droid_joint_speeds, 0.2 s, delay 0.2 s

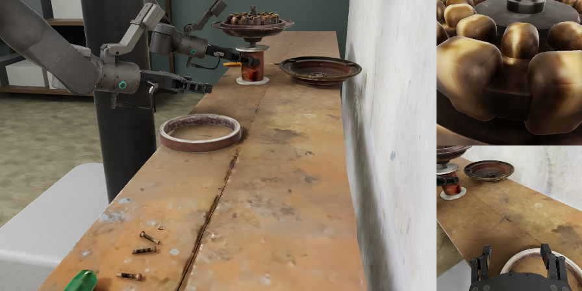R joints -23 37 -51 -81 5 -36 -8, 177 -46 95, 65 71 -27, 74 -67 1, 72. L joints 33 22 27 -71 -23 -48 38, 228 349 64, 89 37 -27, 38 -92 0, 65. Camera 429 -897 330, -22 90 -39, 97 23 -3

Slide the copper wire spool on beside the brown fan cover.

[0.00, 0.00, 0.00, 0.00, 0.00, 0.00, 0.00, 0.00, 0.07, -0.03, 0.01, 0.02, 0.07, -0.09, 0.03, 0.00]
